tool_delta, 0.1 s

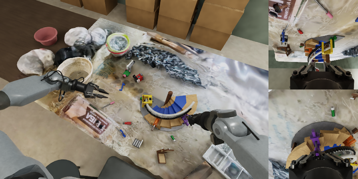R 282 787 323, -12 86 49, -97 1 -25, 11. L -156 783 448, 92 36 -14, 15 0 99, 25. Camera 949, 0 85 53, 100 0 0

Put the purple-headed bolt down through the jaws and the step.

R502500503500500500489 L500500500500500500501
